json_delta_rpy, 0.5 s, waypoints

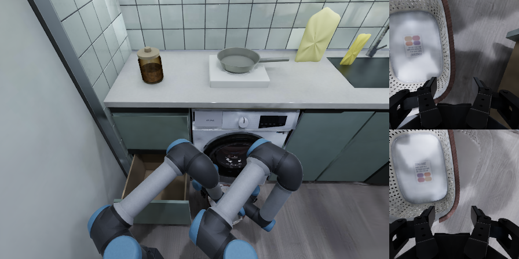R 424 -370 145, 7 -1 -100, 32 -95 4, 55. L 495 -117 129, -18 6 -98, -33 94 12, 55. Camera -126 -66 1496, 68 4 -73, 4 -100 -2

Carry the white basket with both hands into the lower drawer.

{"right": {"position": {"x": 22.9, "y": -3.7, "z": -58.1}, "rotation": {"roll": 0.5, "pitch": 0.0, "yaw": -0.5}, "grip": 0.65}, "left": {"position": {"x": -12.7, "y": -0.7, "z": -47.1}, "rotation": {"roll": 0.1, "pitch": -0.5, "yaw": -0.8}}}
